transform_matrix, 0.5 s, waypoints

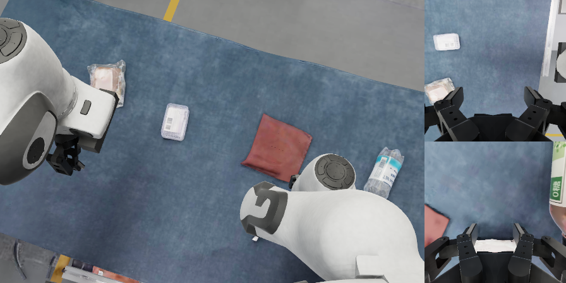R 367 -200 24, -2 -1 -100, -90 -44 2, 52. L 329 240 323, 1 -1 -100, -100 1 -1, 85. Camera 147 -40 1019, 32 8 -94, 25 -97 0
right matrix: 0.442 -0.897 -0.021 0.367 -0.897 -0.442 -0.008 -0.200 -0.002 0.023 -1.000 0.024; gripper: 0.052
left matrix: -0.012 -1.000 0.008 0.329 -1.000 0.012 -0.012 0.240 0.012 -0.008 -1.000 0.323; gripper: 0.085

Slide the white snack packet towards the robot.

right matrix: 0.483 -0.876 0.003 0.332 -0.876 -0.483 0.003 -0.126 -0.002 -0.004 -1.000 0.026
